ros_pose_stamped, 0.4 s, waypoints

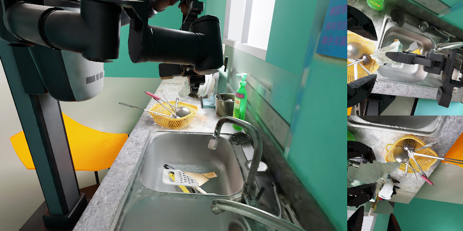R 465 65 416, -10 87 -48, -14 47 87, 41. L 449 109 490, 1 -43 -90, -96 -25 11, 77. Camera 469 -787 625, -9 92 -38, 100 9 0
right_pose: {position: {x: 0.4655, y: 0.0652, z: 0.4162}, orientation: {x: 0.088, y: -0.856, z: -0.509, w: 0.008}}
right_gripper: {position: 0.0409}
left_pose: {position: {x: 0.4485, y: 0.1093, z: 0.4899}, orientation: {x: 0.778, y: -0.589, z: 0.136, w: 0.172}}
left_gripper: {position: 0.0774}

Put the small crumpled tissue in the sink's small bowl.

right_pose: {position: {x: 0.4675, y: 0.0578, z: 0.4140}, orientation: {x: 0.084, y: -0.861, z: -0.502, w: 0.006}}
right_gripper: {position: 0.0000}
left_pose: {position: {x: 0.4492, y: 0.1108, z: 0.4906}, orientation: {x: 0.780, y: -0.587, z: 0.135, w: 0.170}}
left_gripper: {position: 0.0778}
